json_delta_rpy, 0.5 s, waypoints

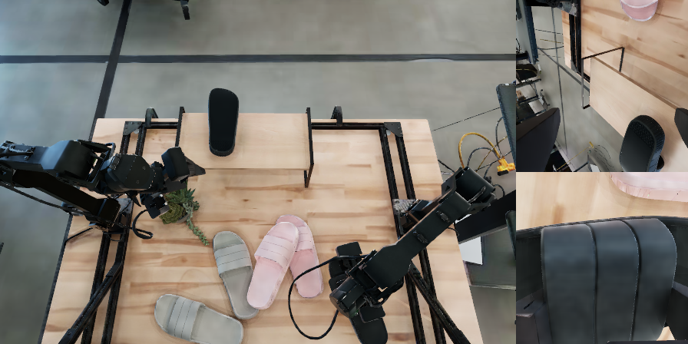R -191 -234 113, 0 -1 -100, 97 26 0, 56. L 7 167 354, 28 -73 -62, -7 63 -77, 79. Camera -303 15 1047, 43 0 -90, 0 -100 0

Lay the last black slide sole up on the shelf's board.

{"right": {"position": {"x": 59.4, "y": 75.3, "z": 51.5}, "rotation": {"roll": 1.3, "pitch": 7.8, "yaw": -31.4}, "grip": 0.44}, "left": {"position": {"x": 0.1, "y": 0.0, "z": 0.0}, "grip": 1.00}}
